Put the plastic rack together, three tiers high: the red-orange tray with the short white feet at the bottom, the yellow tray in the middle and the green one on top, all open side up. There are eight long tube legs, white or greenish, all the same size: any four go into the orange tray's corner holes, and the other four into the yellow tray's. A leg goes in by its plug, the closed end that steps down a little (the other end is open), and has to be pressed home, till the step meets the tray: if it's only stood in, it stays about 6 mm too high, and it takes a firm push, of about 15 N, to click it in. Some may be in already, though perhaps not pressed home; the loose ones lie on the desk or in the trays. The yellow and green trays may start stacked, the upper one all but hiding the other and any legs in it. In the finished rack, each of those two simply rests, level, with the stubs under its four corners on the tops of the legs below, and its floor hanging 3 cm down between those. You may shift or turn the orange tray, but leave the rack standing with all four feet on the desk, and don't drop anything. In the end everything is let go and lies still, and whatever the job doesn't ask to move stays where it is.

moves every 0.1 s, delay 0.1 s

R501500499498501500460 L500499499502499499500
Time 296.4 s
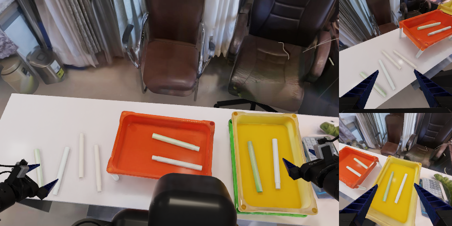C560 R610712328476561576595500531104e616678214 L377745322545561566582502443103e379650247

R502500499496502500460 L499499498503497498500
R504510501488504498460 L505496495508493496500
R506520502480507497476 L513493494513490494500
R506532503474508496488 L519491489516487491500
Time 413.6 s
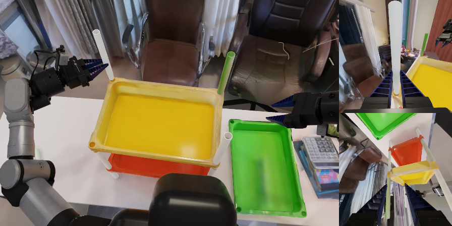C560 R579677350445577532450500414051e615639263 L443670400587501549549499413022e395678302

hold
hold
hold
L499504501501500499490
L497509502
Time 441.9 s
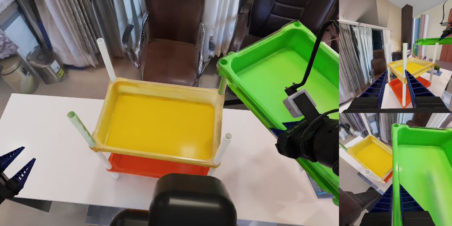C560 R559636318468573560582490556018e612630252 L400665314564483575576500435051e393659210

R454469488501478501490
R449477493501479500490
R445481496501479500490
R441487500500480501490
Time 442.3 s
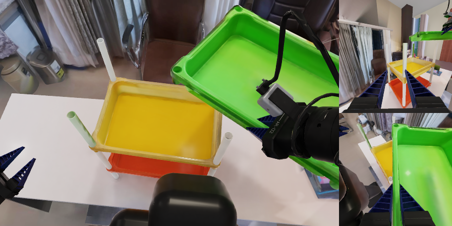C560 R540625314451573547560489579018e603620259 L400665314564483575576500435051e393659210

R440491503500482501490e470481514
R441496506500483500490e468482514
R442497509501485501490
R442501511500485501490
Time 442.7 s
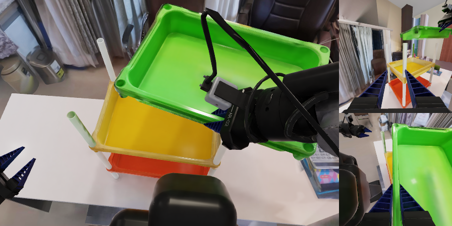C560 R515623316440573532535488593018e590613267 L400665314564483575576500435051e393659210

R442504511500485501490
R446506511500488501490
R451508511500491501490
R461509508500496501490
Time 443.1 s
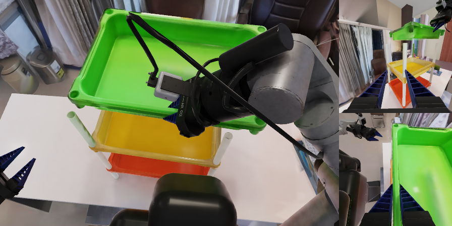C560 R493626321436574520516487598018e576610276 L400665314564483575576500435051e393659210

R470509505
R484507503
R493507500
R497503501
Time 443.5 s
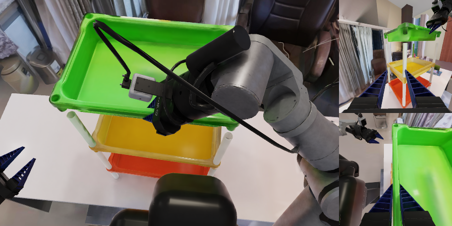C560 R483629323435574518514487598018e570610280 L400665314564483575576500435051e393659210

R498500501
R499499502
R499499502
R499498502
R498498502
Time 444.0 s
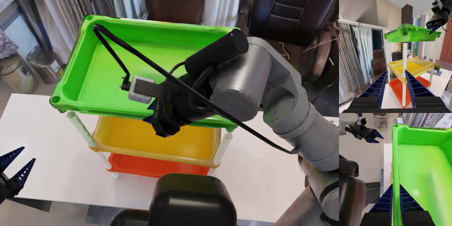C560 R482630323435574519514487598018e571610280 L400665314564483575576500435051e393659210

R499499502
hold
hold
hold
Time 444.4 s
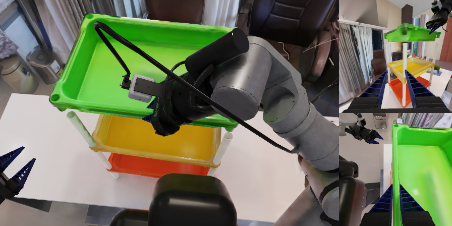C560 R482630323435573519514488598018e571610280 L400665314564483575576500435051e393659210

hold
R502504499499501501490
R504509499497501501490
R504516499
R501520499
R501518498
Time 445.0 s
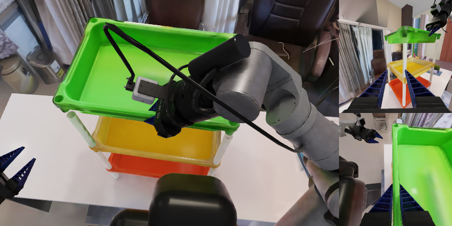C560 R483634323434573518515490598018e574611280 L400665314564483575576500435051e393659210

R501515499
R501511500
R501509500
R501505500
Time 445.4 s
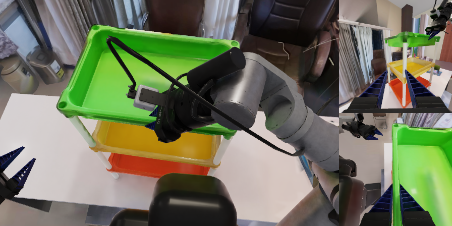C560 R483639323434573518515490598018e577613280 L400665314564483575576500435051e393659210

R501502500
hold
hold
R500501500500500500514
R500500500500500500513
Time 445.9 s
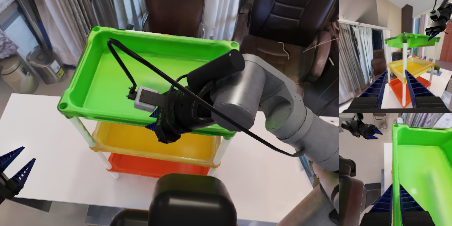C560 R483640323434573518515490598019e577613280 L400665314564483575576500435051e393659210

R501501499500500500524
R501501499500500500515
R500501499500500499508
hold
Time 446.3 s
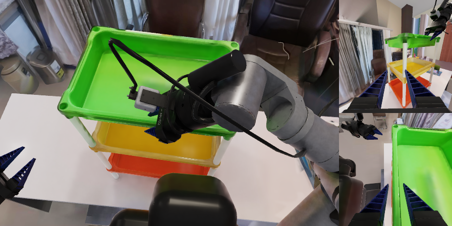C560 R483640323434573518515490598043e578613280 L400665314564483575576500435051e393659210

hold
hold
R500495499
R500490499
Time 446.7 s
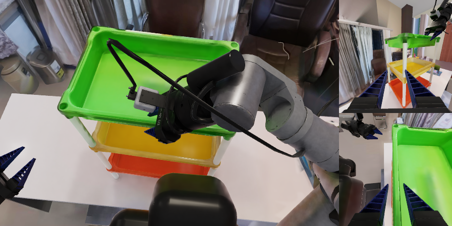C560 R483640323434573518515490598044e577613280 L400665314564483575576500435051e393659210

R499483498
R499478497
R503469497
R507463497
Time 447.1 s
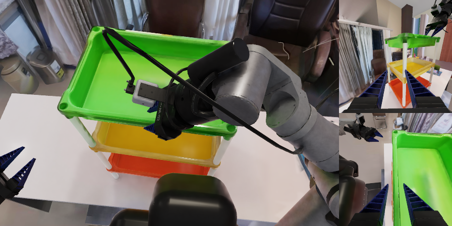C560 R484633322435574518516490598044e574611280 L400665314564483575576500435051e393659210

R521468499
R533477500
R531484501
R523488500
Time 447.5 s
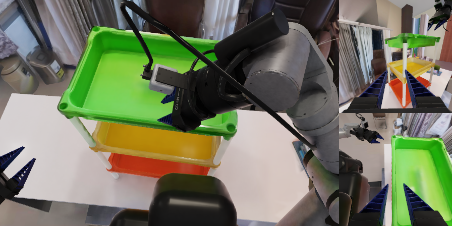C560 R494622321435574518516490598044e573610278 L400665314564483575576500435051e393659210

R511494499
R503497500
hold
hold
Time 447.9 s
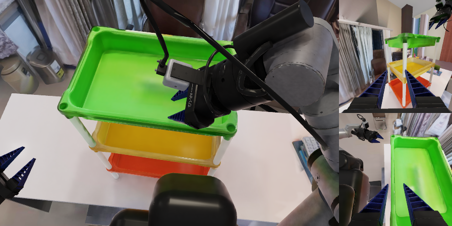C560 R498620322434573518516490598044e574610277 L400665314564483575576500435051e393659210

hold
hold
hold
hold
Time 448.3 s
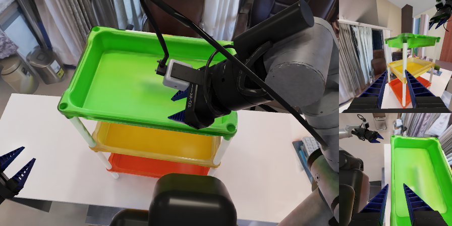C560 R498620321434573518516490598044e574610277 L400665314564483575576500435051e393659210

hold
hold
hold
hold
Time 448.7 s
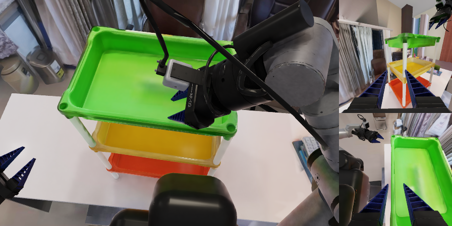C560 R498620321434573518515490598044e574610277 L400665314564483575576500435051e393659210

hold
hold
hold
hold
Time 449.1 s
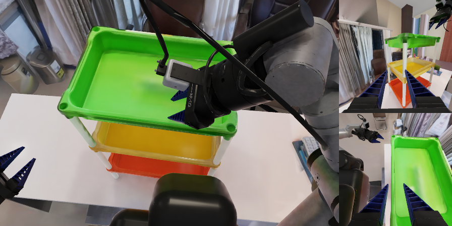C560 R498620321434573518515490598044e574610277 L400665314564483575576500435051e393659210

done
